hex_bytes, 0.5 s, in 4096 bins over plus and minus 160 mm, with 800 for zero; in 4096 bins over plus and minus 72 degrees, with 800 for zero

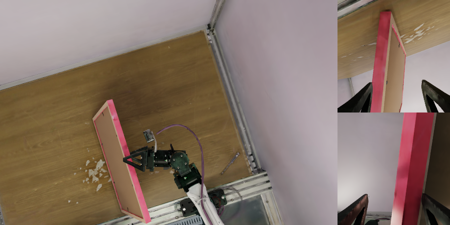R -135 925 -77, -100 0 3, 0 99 12, 55. L -171 1102 -368, -26 59 77, -95 -30 -10, 50. Camera 1233, 0 100 8, 100 0 0

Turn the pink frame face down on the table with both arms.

92BC3D47B65089175763E8137E58607D784E7A0708
